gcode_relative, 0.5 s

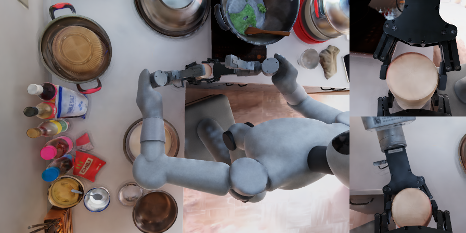R 373 121 77, 27 76 -59, 94 -33 1, 67. L 376 133 22, -8 -88 -47, -100 9 -1, 64. Camera 331 461 898, -12 -17 -98, -31 -93 20

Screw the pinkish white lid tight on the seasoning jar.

T1 G91 G1 X0.2 Y-0.1 Z-3.9 A0.0 B-0.2 C-13.1 S26.9
T2 G91 G1 X-2.3 Y-0.5 Z0.9 A0.1 B0.2 C17.8 S22.3
